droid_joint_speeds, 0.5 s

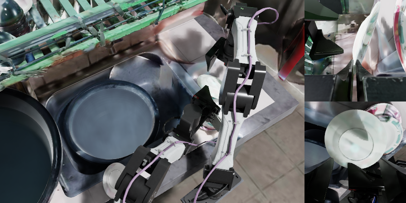R joints -46 119 116 -85 -1 29, 274 -484 147, 3 -1 -100, -97 -26 -3, 81. L joints -70 146 100 43 5 90, 264 -417 111, 27 -96 -6, -2 5 -100, 4. Camera -121 109 1017, 43 -32 -85, -59 -80 0

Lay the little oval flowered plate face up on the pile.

[-0.40, -0.37, -0.05, 0.10, 0.18, -0.15, 0.00, 0.04, -0.14, 0.03, -0.21, 0.06, -0.88, 1.00]
